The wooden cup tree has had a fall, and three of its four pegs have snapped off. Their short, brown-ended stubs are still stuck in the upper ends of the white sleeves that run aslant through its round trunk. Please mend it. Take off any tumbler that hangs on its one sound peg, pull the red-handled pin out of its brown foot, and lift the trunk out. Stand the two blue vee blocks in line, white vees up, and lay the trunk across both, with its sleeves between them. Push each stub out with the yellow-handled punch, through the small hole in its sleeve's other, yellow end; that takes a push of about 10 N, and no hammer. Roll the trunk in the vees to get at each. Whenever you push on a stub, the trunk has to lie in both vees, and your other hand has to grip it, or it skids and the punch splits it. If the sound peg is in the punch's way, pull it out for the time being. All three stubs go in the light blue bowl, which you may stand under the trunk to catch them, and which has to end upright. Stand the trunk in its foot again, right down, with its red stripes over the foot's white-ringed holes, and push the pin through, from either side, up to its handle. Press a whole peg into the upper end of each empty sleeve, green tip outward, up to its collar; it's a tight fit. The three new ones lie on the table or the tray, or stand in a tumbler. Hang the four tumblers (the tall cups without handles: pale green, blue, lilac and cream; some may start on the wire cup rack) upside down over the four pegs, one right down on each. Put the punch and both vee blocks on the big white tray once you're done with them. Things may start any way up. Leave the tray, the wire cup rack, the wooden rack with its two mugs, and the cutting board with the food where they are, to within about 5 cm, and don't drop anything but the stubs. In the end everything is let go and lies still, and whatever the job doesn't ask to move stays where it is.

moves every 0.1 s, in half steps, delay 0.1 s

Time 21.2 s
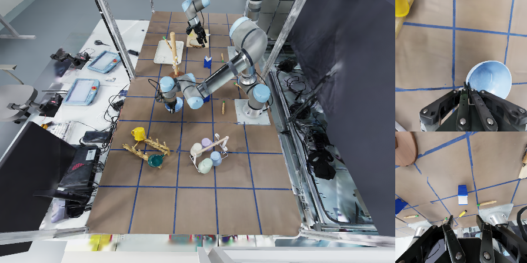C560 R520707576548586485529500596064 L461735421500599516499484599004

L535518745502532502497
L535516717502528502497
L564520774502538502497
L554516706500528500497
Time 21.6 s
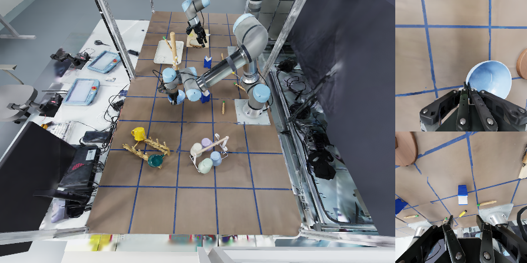C560 R520707576548586485529500596064 L464737443501599516509484598004

L592522761500538500497
L576516700500528500497
L618522751502538500497
L598516689502528500497
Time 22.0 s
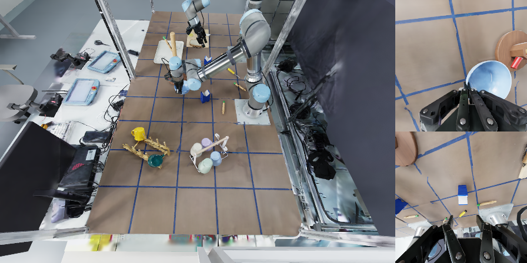C560 R520707576548586485529500596064 L472739472503599516522484596004

L639520730502536500497
L611516673502528500497
L648518698502534500497
L670520699502536500497
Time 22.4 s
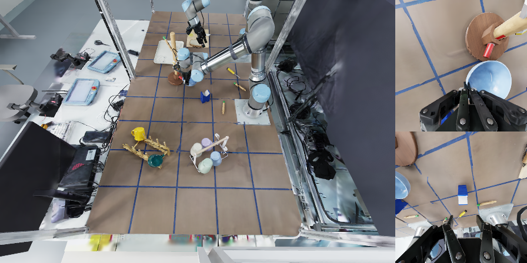C560 R520707576548586485529500596064 L486741497505599516535483592004

L641516658502530500497
L642516642500528500497
L613512607500522500497
L582510572500514500497
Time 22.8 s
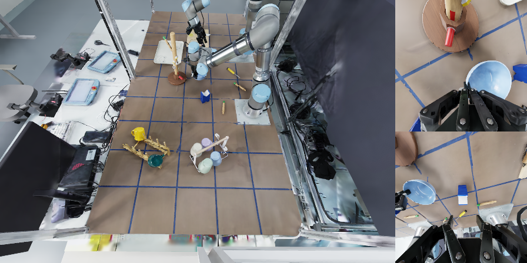C560 R520707576548586485529500596064 L503743517507598516547482586004

L553506544500510500497
L531504523
L516502512
L508502506
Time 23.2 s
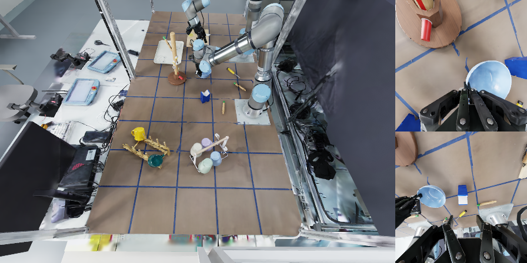C560 R520707576548586485529500596064 L510743524508598516551482584004

L506502504
hold
hold
hold
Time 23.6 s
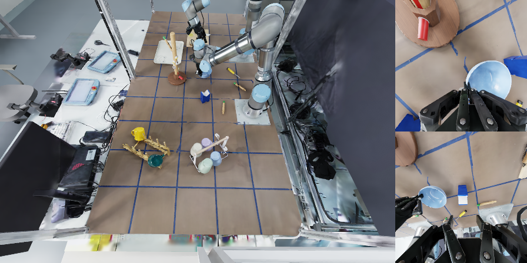C560 R520707576548586485529500596064 L511743525508598516552482584004

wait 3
L498502498
L498504498
L498506498
L498508498
L500510498
L500510500
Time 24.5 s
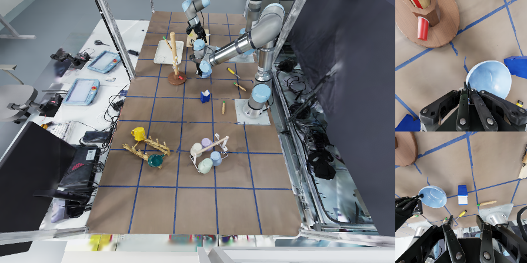C560 R520707576548586485529500596064 L511744525508598516552482584004

L500510500
L500510500
L500510500
L500512500
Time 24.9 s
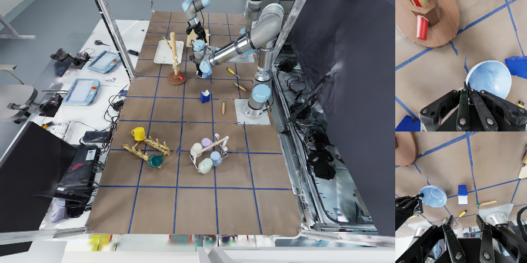C560 R520707576548586485529500596064 L511745525508598516552482584004

L500512500
L502512500
L502510498
L502510498
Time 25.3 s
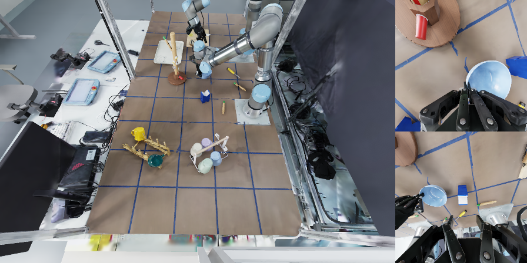C560 R520707576548586485529500596064 L511746525508598516552482584004

L502510500
L500510500
L500512500
L500512500
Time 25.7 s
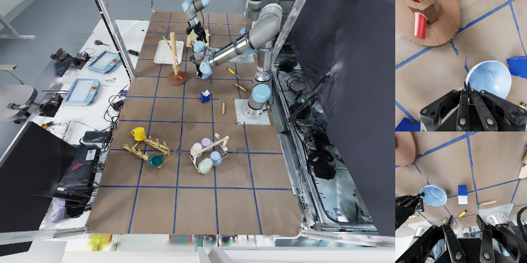C560 R520707576548586485529500596064 L511747525508598516552482584004

L500512500
L500510500
L500510500
L502510498
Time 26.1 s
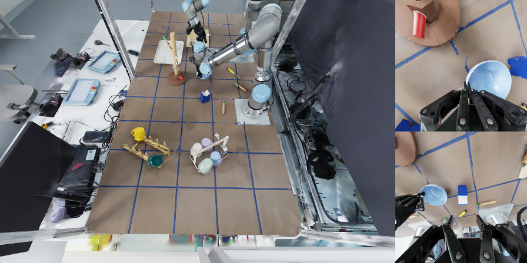C560 R520707576548586485529500596064 L511748525508598516552482584004

L500500500
hold
hold
L500496498
hold
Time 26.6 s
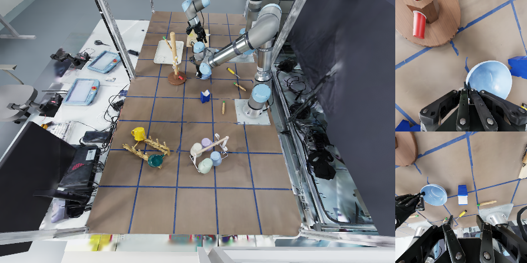C560 R520707576548586485529500596064 L511748525508598516552482584004

L500496498500500500521
L498496500500500500521
L498498500500500502521
L498498500500500500521
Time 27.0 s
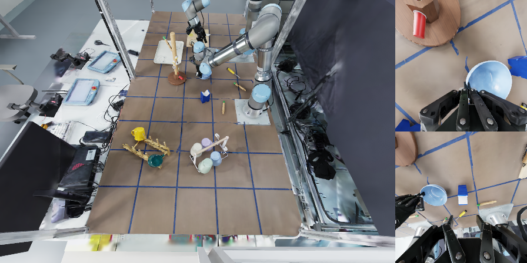C560 R520707576548586485529500596064 L511748525508598516552482584009

L498498500500500500509
hold
hold
hold
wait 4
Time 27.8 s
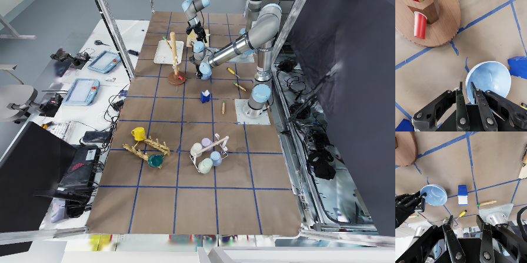C560 R520707576548586485529500596064 L511747525508598516552482584025

L500484496
L498464494
L498432492
L496406490
L498380492
L498362494
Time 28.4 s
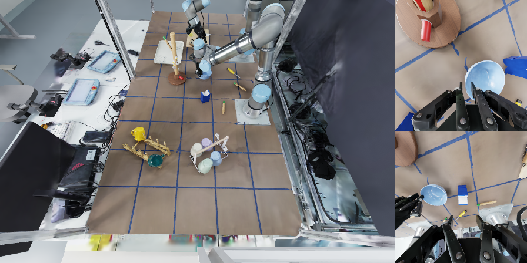C560 R520707576548586485529500596064 L511740524508598516552482584025

L500360496
L500362498
L500382498
L500400500
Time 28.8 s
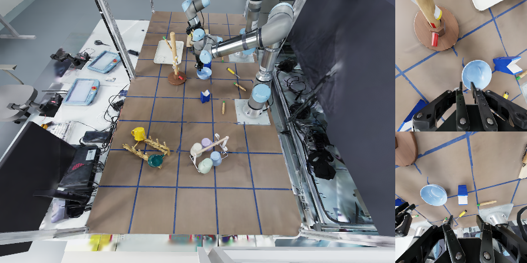C560 R520707576548586485529500596064 L510724523508598516552482584025

L502432500
L502458500
L502476500
L500488500
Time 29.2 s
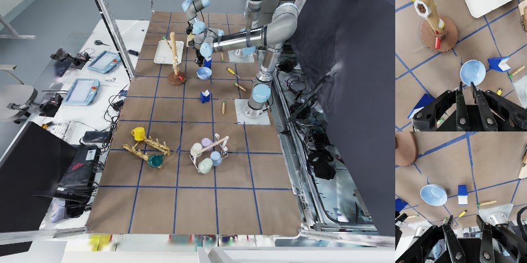C560 R520707576548586485529500596064 L510715523508598516552482584025

L500494500
hold
hold
hold
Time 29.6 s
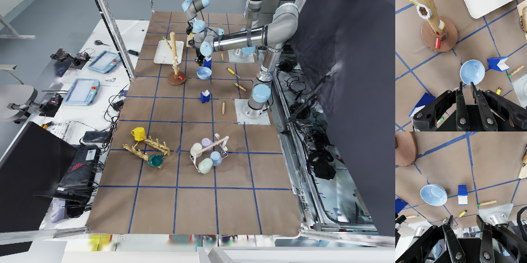C560 R520707576548586485529500596064 L510713523508598516552482584025

hold
L498506484498492500500
L494518438494472500500
L494534374488444500500
L500552306482414499500
L515568253478388499500
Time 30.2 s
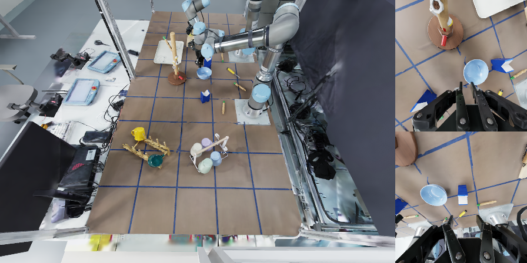C560 R520707576548586485529500596064 L510715516506599514543484589025

L516558295482406499500
L536564285480398501500
L550566292480398501500
L560566304482398501500
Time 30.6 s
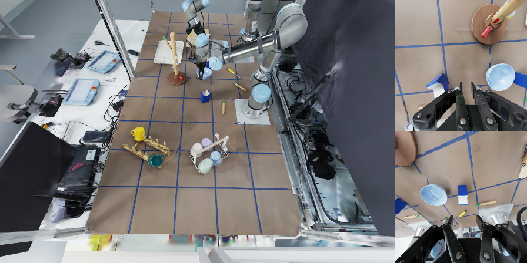C560 R520707576548586485529500596064 L511722490502600508502492600025

L557556338484414500500
L545540391490440500500
L528524435494464500500
L517514465496482500500
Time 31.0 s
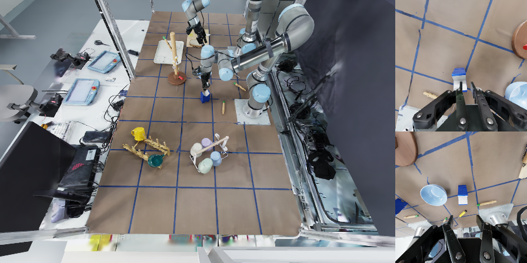C560 R520707576548586485529500596064 L518729470500600501467499594025

L508508484498492500500
L504504492
L502502496
hold
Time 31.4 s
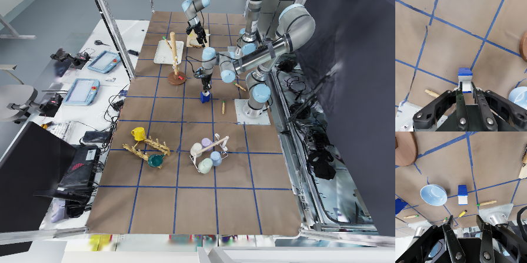C560 R520707576548586485529500596064 L519730467500600500462500592025

hold
hold
hold
L500512504500500500540
L500524504500500500540
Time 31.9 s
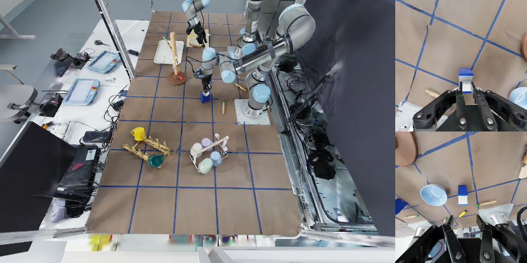C560 R520707576548586485529500596064 L519730466500600500461500592025

L500534506500500500540
L500542506500500500540
L500546504500500500531
L500548504500500500517
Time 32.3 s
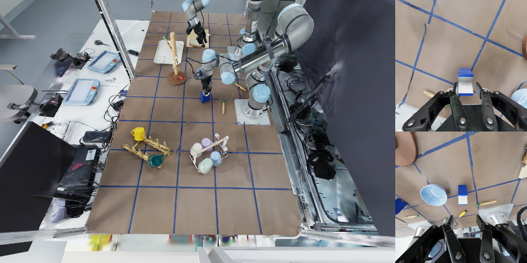C560 R520707576548586485529500596064 L519733467500600500461500592051

L500550502
L500540502
L500542502
L500542502
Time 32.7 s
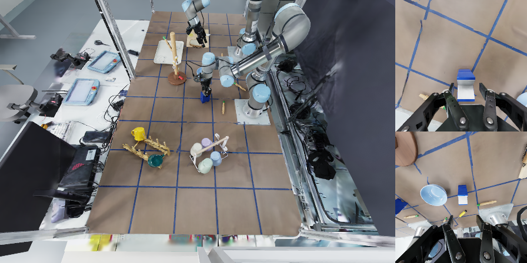C560 R520707576548586485529500596064 L519739467500600500461500592069

L500538502
L500532502
L502524502
L502518502
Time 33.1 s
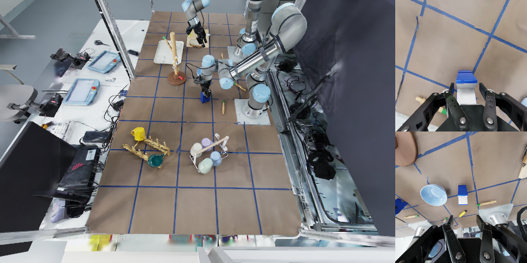C560 R520707576548586485529500596064 L519743467500600500461500592069

L502512502
L500508502500500500460
L500506500500500500460
L500504500500500500460
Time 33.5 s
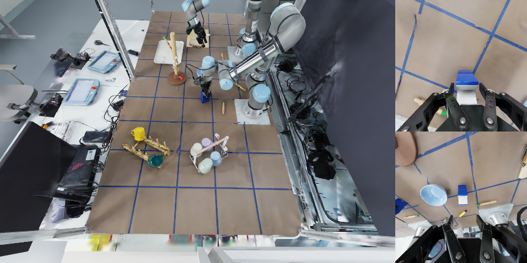C560 R520707576548586485529500596064 L519745467499600500461500592069

hold
L500500500500500500460
L500500502500500500460
L500500502500500500460
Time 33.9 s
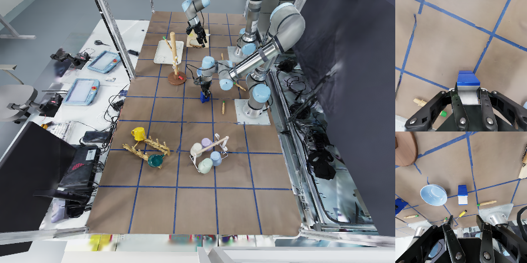C560 R520707576548586485529500596064 L519745467499600500461500592046

L500500502500500500460
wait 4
L502484500
L502468500
L502448500
L496428500
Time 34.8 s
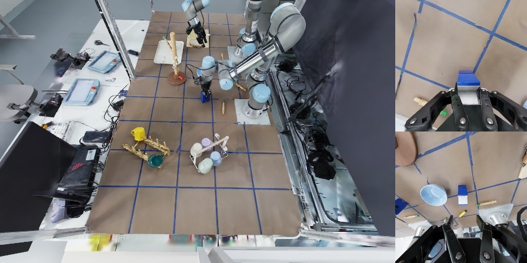C560 R520707576548586485529500596064 L519744467500600500461500592046

L496426500
L496428500
L498446500
L498462500
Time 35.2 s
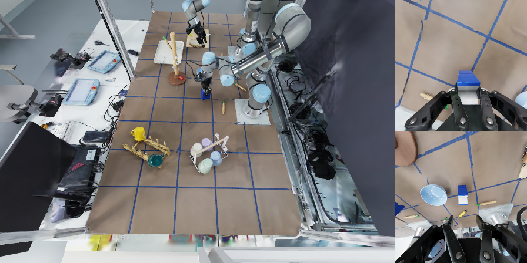C560 R520707576548586485529500596064 L519736467500600500461500592046

L498478500
L498486500
L498492500
L498492500
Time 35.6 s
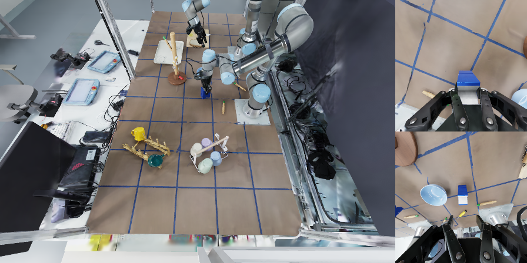C560 R520707576548586485529500596064 L519734467500600500461500592046

L498494500
L498496500
hold
hold
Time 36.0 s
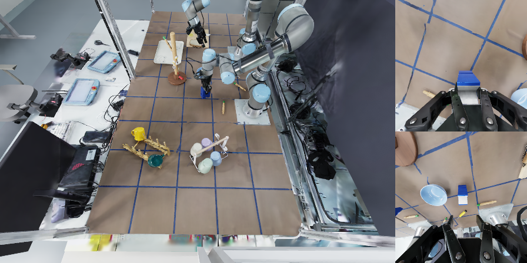C560 R520707576548586485529500596064 L519733467499600500461500592046

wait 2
L491504520500512498490
L470510575500540498490
L450524650500576498490
L441540724498608498490
L452536696498592498490
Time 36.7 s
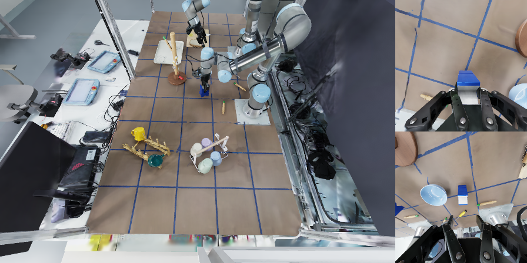C560 R520707576548586485529500596064 L516733475500600500474500597046

L467546717498596498490
L484542685498580498490
L492534636500558500490
L497524590500538500490
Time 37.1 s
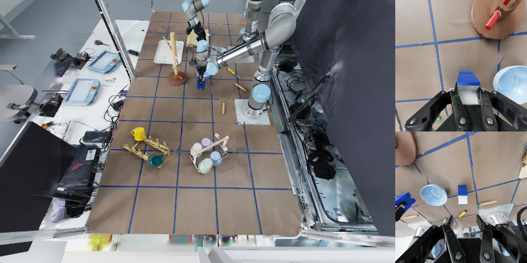C560 R520707576548586485529500596064 L511738500500600499514501599046

L499514548500520500490
L499508524500510500490
L500504512
L500502504
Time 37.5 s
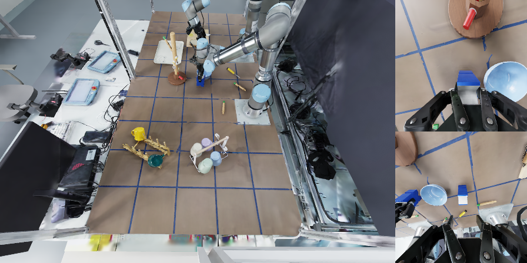C560 R520707576548586485529500596064 L511740508500600499526501597046

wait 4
L500502498
L500504498
L500506498
L500508500
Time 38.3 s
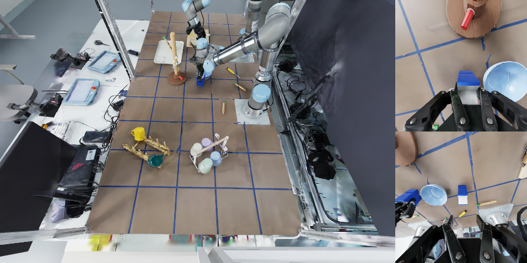C560 R520707576548586485529500596064 L511741509500600499527501596046

L502510500
L502510500
L502510500
L502510500
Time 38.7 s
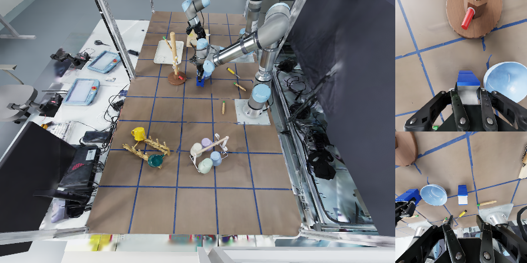C560 R520707576548586485529500596064 L510741509500600499526501596046

L502510500
L502510500
L502510500
L502510500
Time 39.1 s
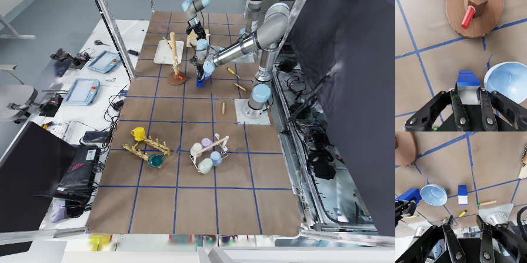C560 R520707576548586485529500596064 L510742509500600499526501596046

L502510500
L502510500
L502510500
L502510500
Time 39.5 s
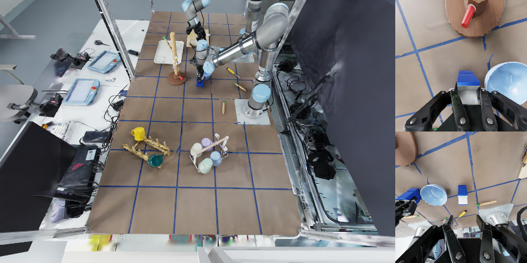C560 R520707576548586485529500596064 L510743509500600499526501596046

L502510500
L502510500
L502510500
L502510500
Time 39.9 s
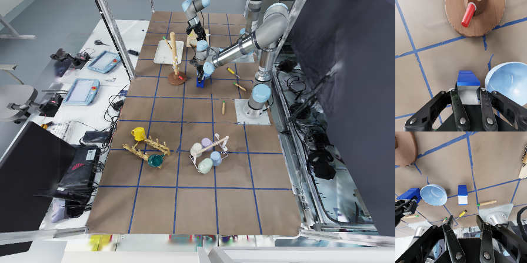C560 R520707576548586485529500596064 L510744509500600499526501596046

L502508500
L502508500
L502510500
L500500500
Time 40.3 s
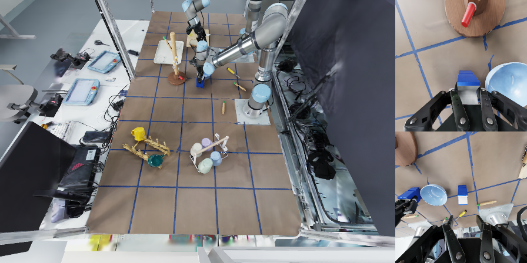C560 R520707576548586485529500596064 L510745509500600499526501596046

hold
hold
L502496498
L502496498
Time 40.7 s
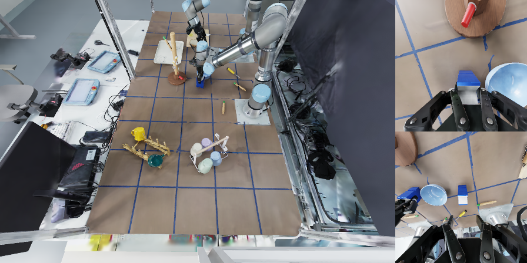C560 R520707576548586485529500596064 L510745509500600499526501596046

L500496500500500500519
L500496500500500502519
L500496500500500502519
L500498500500500502519
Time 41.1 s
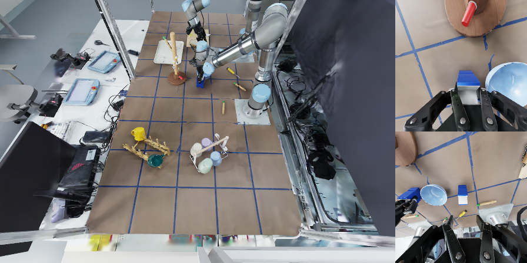C560 R520707576548586485529500596064 L510745509500600499526501596048

L500498500500500502515
hold
hold
hold
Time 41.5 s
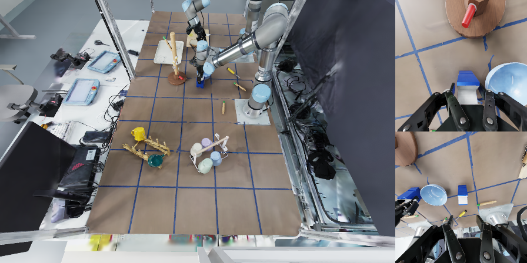C560 R520707576548586485529500596064 L510744509499600499526501596065

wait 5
L500480500
L500460500
L500426500
L498396502
L498368502
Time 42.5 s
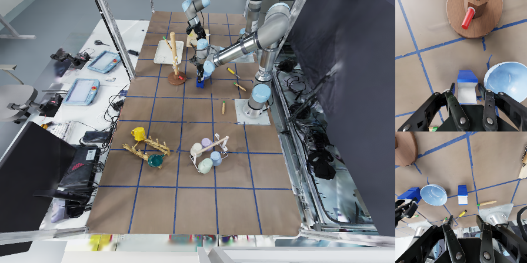C560 R520707576548586485529500596064 L510740509499600499526501596065

L500348502
L500346500
L500348500
L500370500
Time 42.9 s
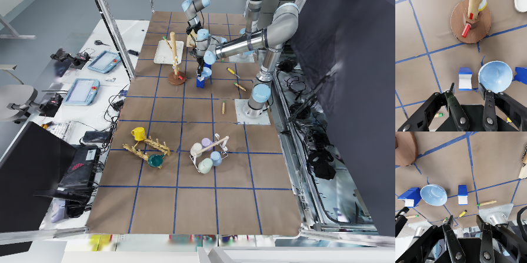C560 R520707576548586485529500596064 L510724509499600499526501596065

L500390500
L500424500
L500450500
L500472500
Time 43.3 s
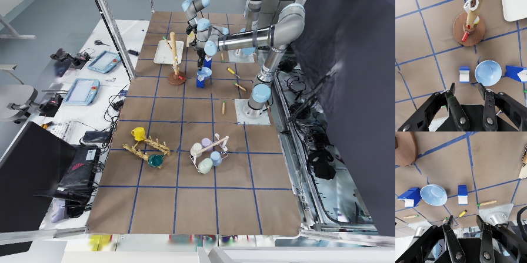C560 R520707576548586485529500596064 L510711509499600499526501596065

L500486500
L500492500
L500496500
hold
